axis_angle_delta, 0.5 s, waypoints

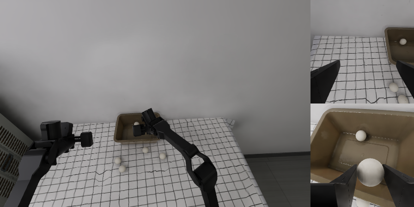R 477 -13 147, 57 31 -76, 26 -95 -19, 37. L 353 303 291, 75 2 -66, 2 -100 0, 86. Camera -43 -55 882, 70 -2 -71, -5 -100 -2

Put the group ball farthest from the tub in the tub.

right position: 8.1 6.2 -7.4; rotation: 0.77 -0.12 -0.63 3.7; gripper: 3.4
left position: 0.0 0.0 0.0
